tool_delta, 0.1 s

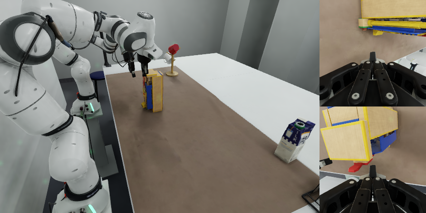R -90 366 936, -8 91 41, 18 42 -89, 0. L -183 448 1131, 27 77 -58, 26 -64 -72, 0. Camera 647, 0 53 85, 100 0 0

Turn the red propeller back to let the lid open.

R500490503500500500500 L500500500500500500499
